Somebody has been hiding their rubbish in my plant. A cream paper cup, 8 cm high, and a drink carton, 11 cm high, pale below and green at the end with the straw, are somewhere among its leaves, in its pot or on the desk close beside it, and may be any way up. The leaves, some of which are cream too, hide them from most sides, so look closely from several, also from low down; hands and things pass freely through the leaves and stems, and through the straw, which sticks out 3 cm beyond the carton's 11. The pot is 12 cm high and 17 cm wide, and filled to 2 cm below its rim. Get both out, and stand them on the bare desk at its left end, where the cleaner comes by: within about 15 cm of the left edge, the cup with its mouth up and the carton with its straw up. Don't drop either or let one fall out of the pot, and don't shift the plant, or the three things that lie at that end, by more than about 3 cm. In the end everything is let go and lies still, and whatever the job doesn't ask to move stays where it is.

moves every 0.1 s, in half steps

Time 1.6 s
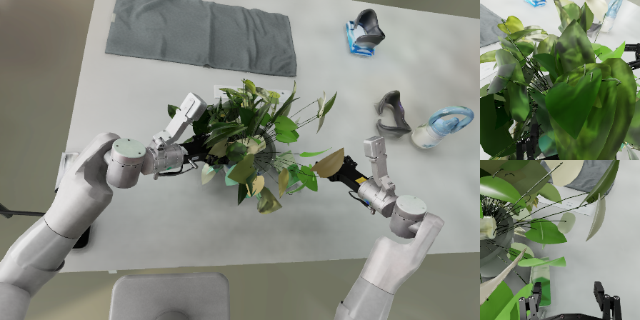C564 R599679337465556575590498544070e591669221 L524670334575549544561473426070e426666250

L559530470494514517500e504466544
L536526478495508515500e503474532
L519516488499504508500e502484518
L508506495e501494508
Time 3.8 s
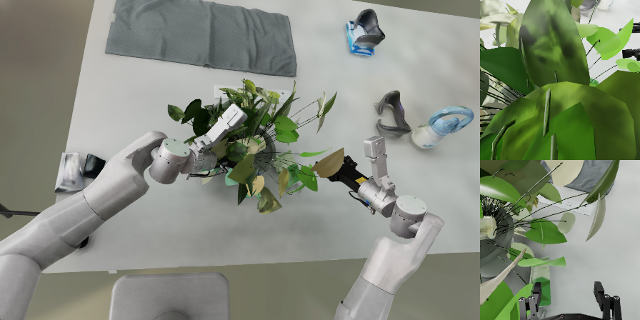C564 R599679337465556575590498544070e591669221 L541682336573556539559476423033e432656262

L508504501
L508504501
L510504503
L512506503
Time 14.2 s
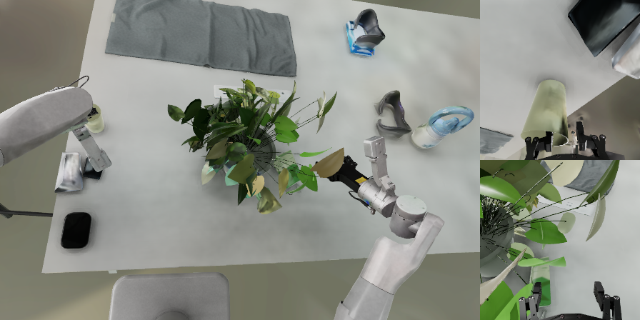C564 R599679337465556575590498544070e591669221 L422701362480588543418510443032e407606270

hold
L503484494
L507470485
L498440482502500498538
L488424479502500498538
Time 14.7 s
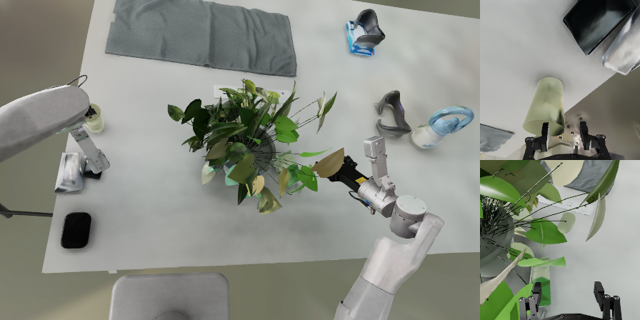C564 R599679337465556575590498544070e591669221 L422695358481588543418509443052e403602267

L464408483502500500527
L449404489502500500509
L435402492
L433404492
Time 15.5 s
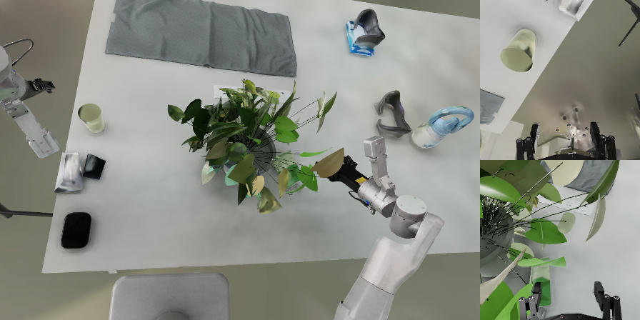C564 R599679337465556575590498544070e592668221 L405667355481588543418510443069e392590254

hold
hold
R489524491488498503500e510494499
R467578467463494510500e530482497
R456618440441492514500e544472496
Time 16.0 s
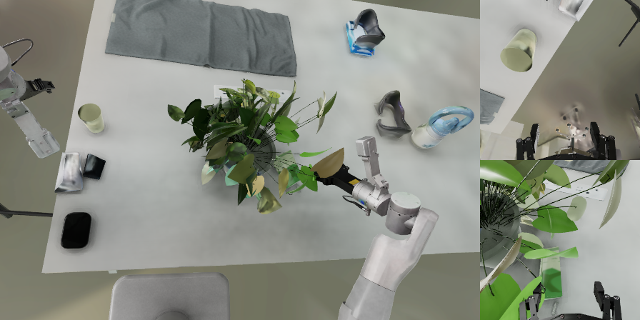C564 R595688333460566564589510545070e594667221 L405667354481588543418510443069e392590254

R472602440447494509500e540474496
R493546471474498502500e522486498
R501510494
hold
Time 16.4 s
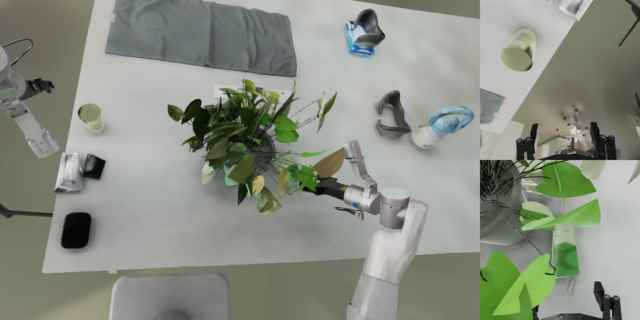C564 R592697327457575551587520544070e598664221 L405667354481588543418510443069e392590254

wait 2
R495510507
R489520513
R480532520500500502500
R476538524e501498512
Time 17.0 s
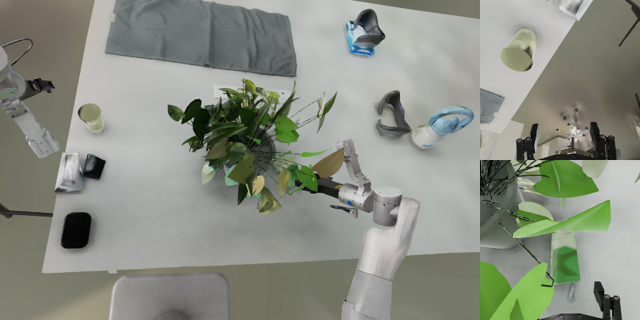C564 R590702330457574551587521544070e597665223 L405667355481588543418510443069e392590254

R481524516e512490503
R491522511
R489524515
R483524516
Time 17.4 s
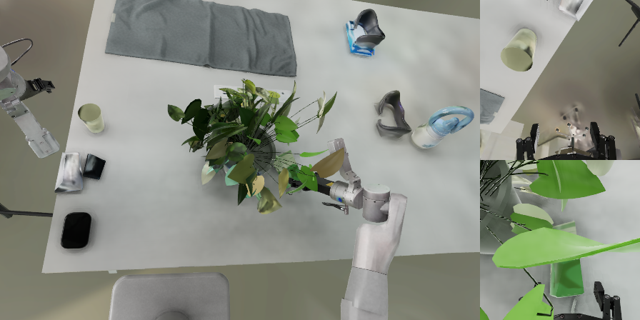C564 R587707333457575551587521544070e597664224 L405667355481588543418510443069e392590254

R489512509
R493510509e506494503
R493512509e508494503
R497514506
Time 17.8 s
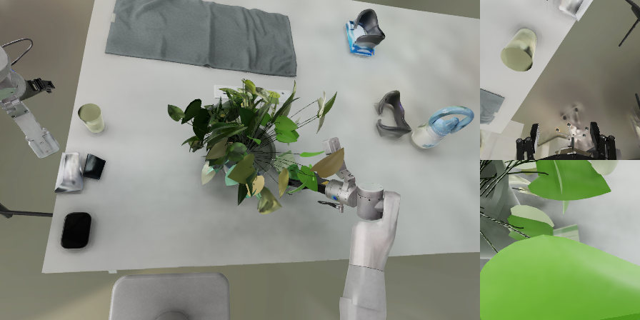C564 R585709335457575551587521544070e597664225 L405667355481588543418510443069e392590254

R495510507
R495508507
R493508507
R493510509
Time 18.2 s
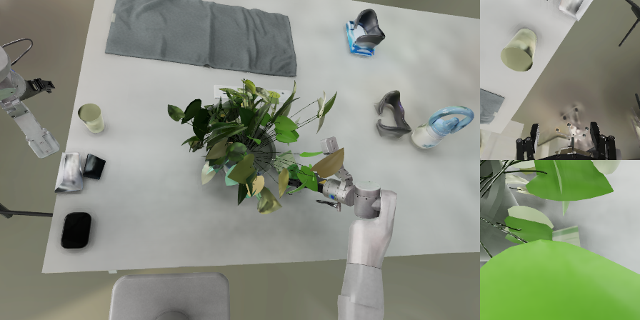C564 R584711336457575551587521544070e597664226 L405667354481588543418510443069e392590254

R495508507
R496504502
hold
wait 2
R500500500500500502494
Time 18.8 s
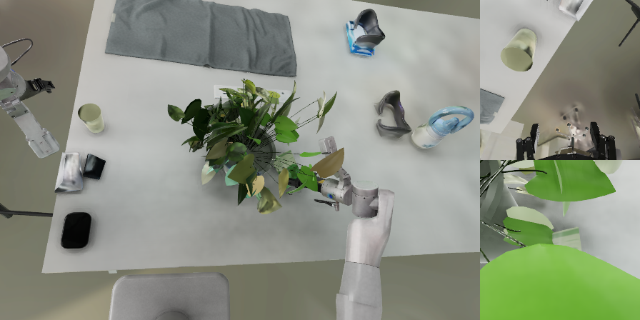C564 R584712336457574551587521544070e596665227 L405667354481588543418510443069e392590254

R500500500500500502494
R500500500500500500488
R500498502500500500488
R500498502500500500488
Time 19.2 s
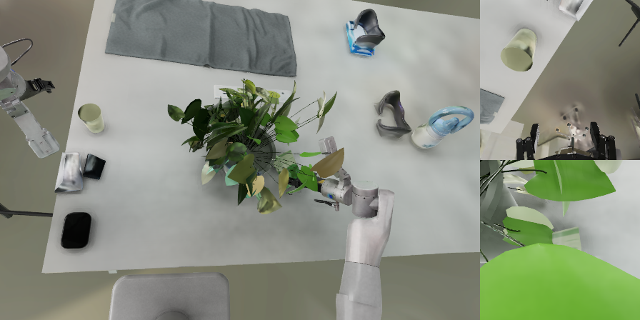C564 R584712337456574551587521544055e596665227 L405667354481588543418510443069e392590254

R500498500500500500488
R500500500500500500488
R500500500500500500488
R500500500500500500488
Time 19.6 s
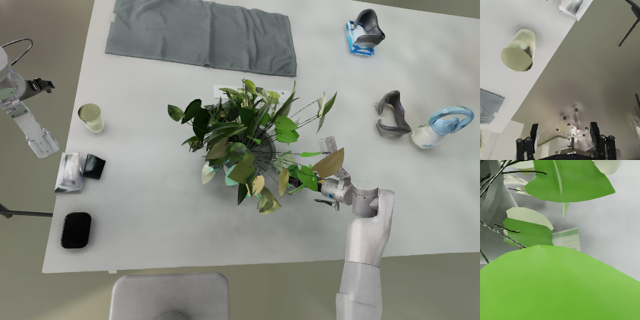C564 R584711337456574551587521544043e596665227 L405667354481588543418510443069e392590254

R500500500500500500488
R500500500500500500488
R500500500500500500488
R500500500500500500494
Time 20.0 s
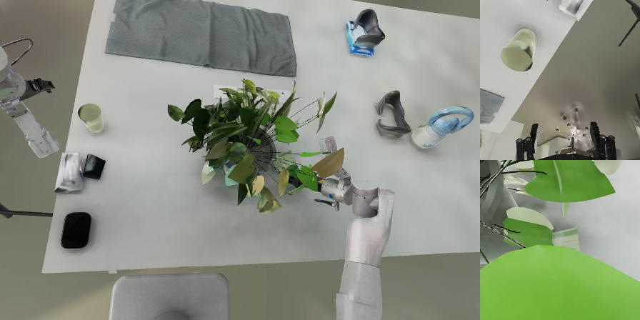C564 R584711337456574551587521544041e596665227 L405667354481588543418510443069e392590254

R500500500500500500494
R500484500500500500494
R500466500500500500504
R503434506506498499500
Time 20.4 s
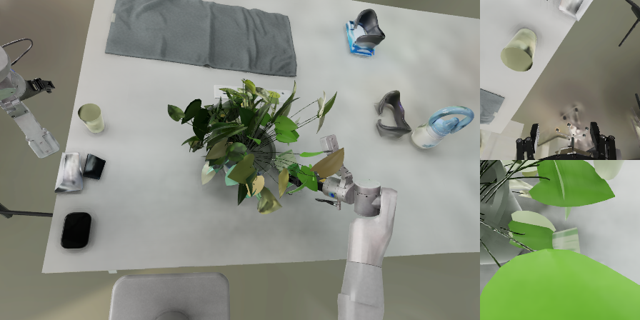C564 R584707336456574550587522544041e597664227 L405667354481588543418510443069e392590254

R507416509510496499500
R506402518518492496500
R502396526525490494500
R489398527531486491500
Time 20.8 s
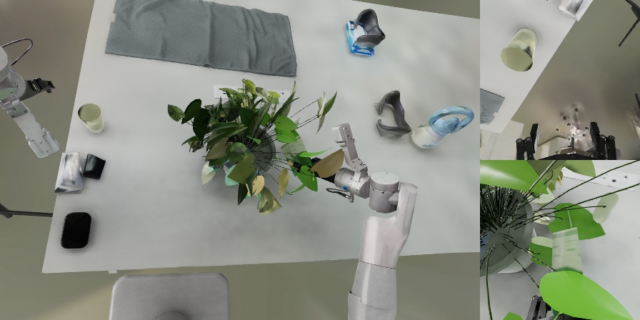C564 R584689340455569557585513551041e601661227 L405667354481588543418510443069e392590254

R478406524533482487500e522484494
R459422516531480485500e520484494
R453438509528480481500
R464468501515486489500
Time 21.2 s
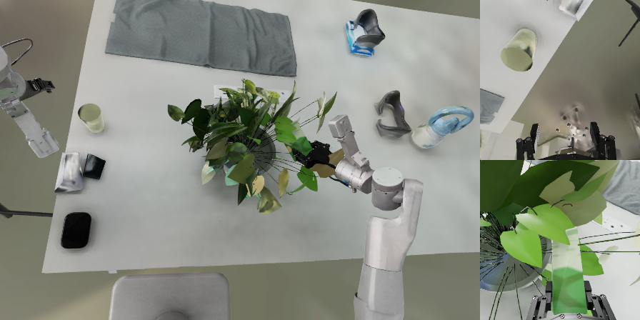C564 R577675343453560565578493562041e603659226 L405667354481588543418510443069e392590254

R488490501504496496500
hold
hold
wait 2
R474486500511490489500
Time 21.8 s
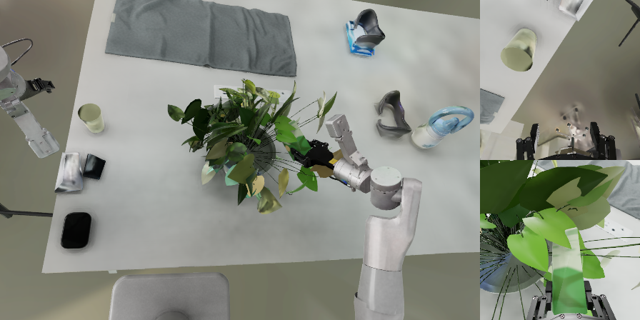C564 R575674344454560565576490564041e604659227 L405667354481588543418510443069e392590254

R448474499518478480500
R429474495520472478500
R429480495518472478500
R427484493518470478500
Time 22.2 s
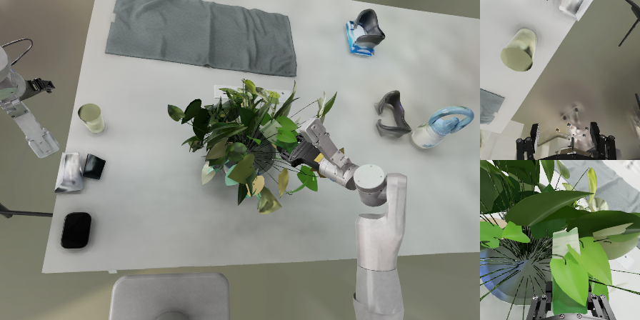C564 R562670343451559564561470574041e605657228 L405667354481588543418510443069e392590254

R429488493516470478500
R431492491516470478500
R429494489516470480500
R428496487516470480500
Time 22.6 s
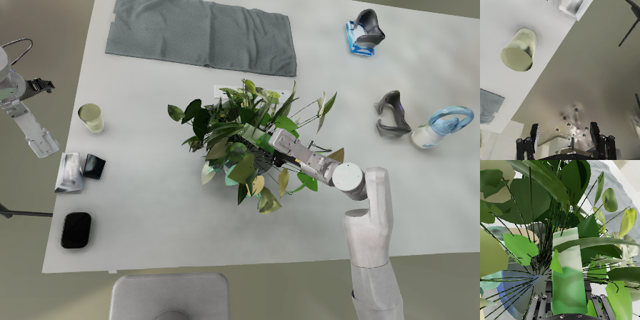C564 R548669341447560560539454580041e606656231 L405667354481588543418510443069e392590254

R430498487514470481500
R432500486516470480500
R431500489516470480500
R430502487516470480500
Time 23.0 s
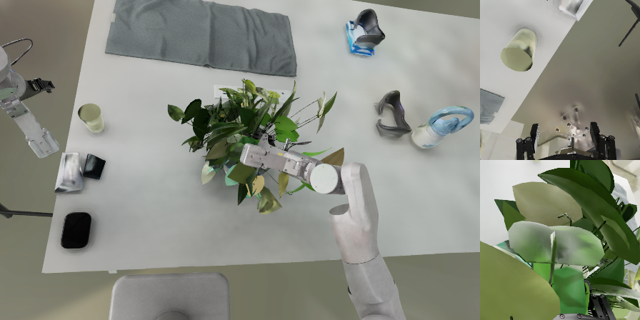C564 R535670338444562555514441580041e606654235 L405667354481588543418510443069e392590254

R430502487516470480500
R430504485518470480500
R430504483518470482500
R430504483518470482500
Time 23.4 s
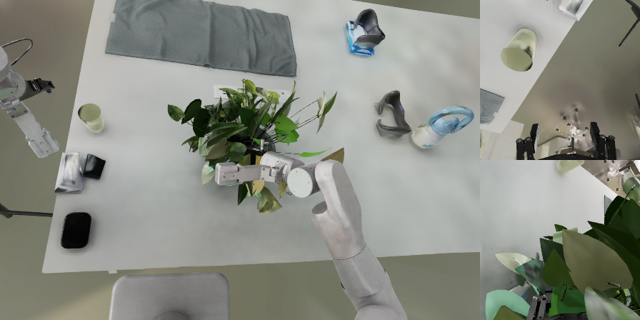C564 R522672335442564551489432572041e604653240 L405667354481588543418510443069e392590254

R430504485518470482500
R430506483518472482500
R430506483520472482500
R430506481520472482500
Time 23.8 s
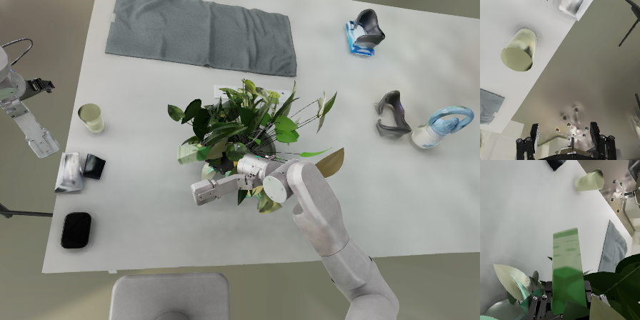C564 R509674332441565548465426558041e601653246 L405667354481588543418510443069e392590254

R430506483520472482500
R430506481520472480500
R432508480520472480500
R434508482522474482500
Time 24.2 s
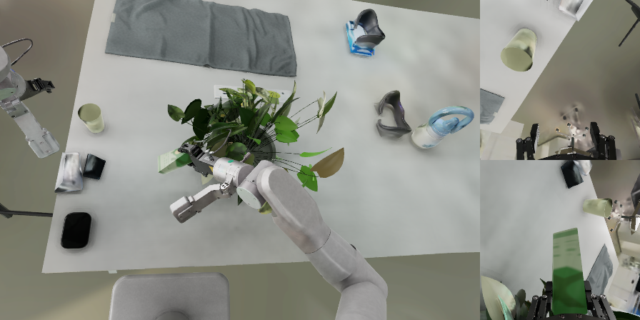C564 R497676329442567547445425538041e596654252 L405667354481588543418510443069e392590254

R434510482522476482500
R434510480520474480500e471492535
R434510478520474480500e469490537
R438508482524476480500
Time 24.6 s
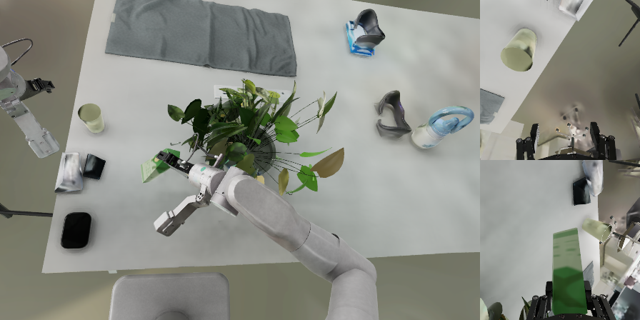C564 R484679325444567548430431515041e590653258 L405667354481588543418510443069e392590254

R436510480524476480500
R438510480522476480500
R438510480522478480500
R440510480524478478500
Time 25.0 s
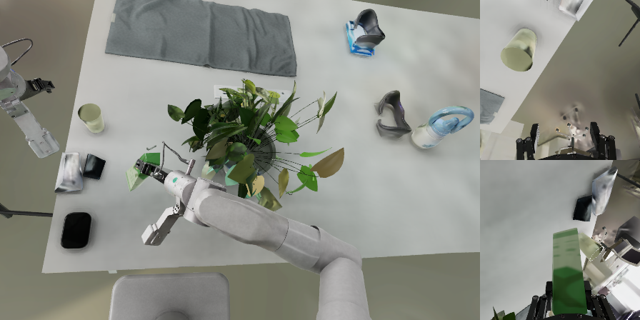C564 R473681322446568550419442492041e582652264 L405667354481588543418510443069e392590254

R439510476524478478500
R440508478522478478500
R440508478522478478500
R442508479524478478500
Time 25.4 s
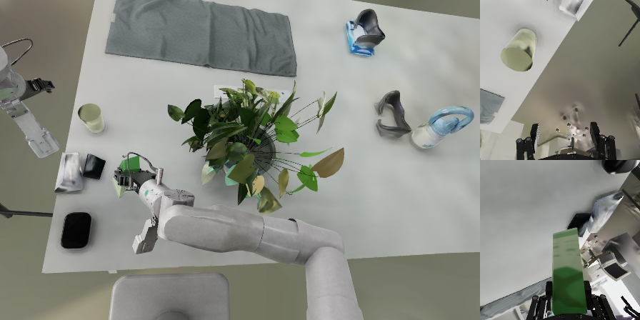C564 R462684317450568554414459471041e572650269 L405667354481588543418510443069e392590254

R444508479524480478500
R444508479524480476500
R444508477524480476500e440476528
R444508477524480476500e440472526
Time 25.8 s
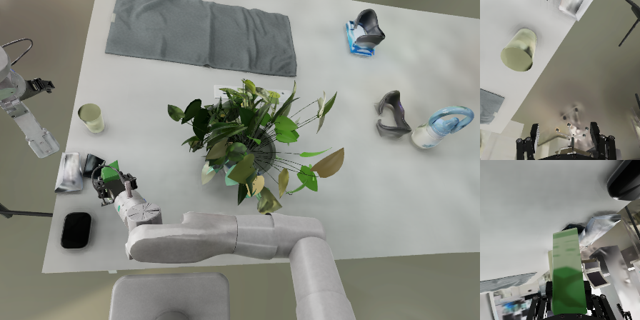C564 R452686313454567558413480454041e561647274 L405667354481588543418510443069e392590254

R446506481524480476500
R454512484520482480500
R462522486516486482500
R479532490509492489500
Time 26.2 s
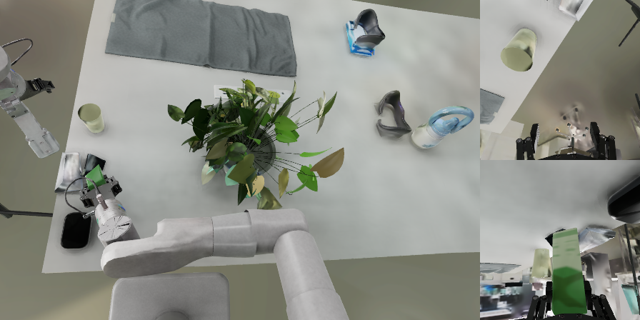C564 R444690310456565562418498443040e552645276 L405667354481588543418510443069e392590254

R487530495504496496500
R496528498
R498524498
R498516496
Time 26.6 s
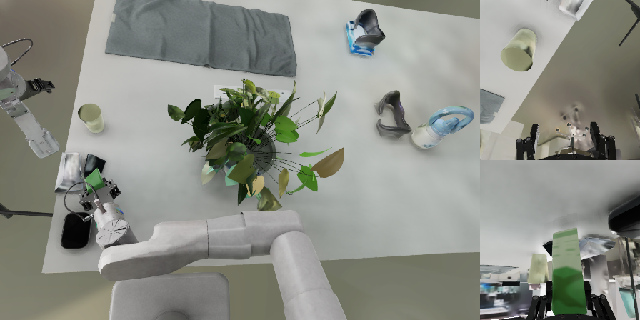C564 R443695310456565562418500442040e550646275 L405667354481588543418510443069e392590254

R500512498
R498512498
R500516498
R500516498
